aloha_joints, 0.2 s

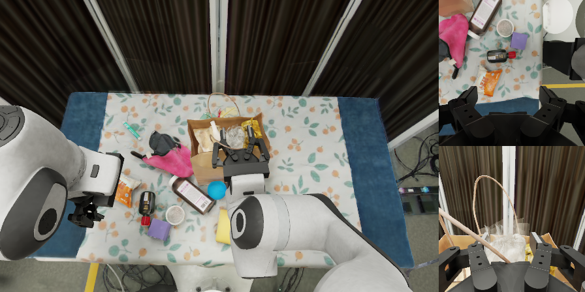R joints 29 -10 -1 -154 -154 133 120, 511 -41 279, 97 15 -17, 16 -99 0, 54. L joints -1 -39 0 -154 1 113 44, 329 246 301, -2 1 -100, -100 2 2, 85. Camera 217 -27 898, 38 4 -92, 7 -100 -2
[-0.009, -0.688, -0.007, -2.685, 0.010, 1.971, 0.776, 1.00, 0.507, -0.173, -0.014, -2.686, -2.685, 2.326, 2.086, 0.64]

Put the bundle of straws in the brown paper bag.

[-0.009, -0.688, -0.007, -2.685, 0.010, 1.971, 0.776, 1.00, 0.507, -0.256, -0.006, -2.726, -2.655, 2.362, 2.055, 0.67]
